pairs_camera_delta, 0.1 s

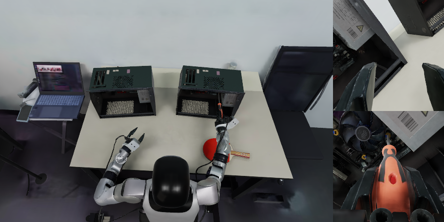R 301 6 1085, 7 -80 59, 68 48 56, 22. L -144 112 1043, 52 -70 49, 70 68 23, 45. Camera 1047, 1 -57 -82

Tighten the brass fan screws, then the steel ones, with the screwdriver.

R: position x=+0 y=+1 z=-1 rotation rx=-0.2 ry=+2.4 rz=-1.8 grip=-22 | L: position x=+0 y=+0 z=+0 rotation rx=+0.0 ry=+0.1 rz=+0.1 grip=+1
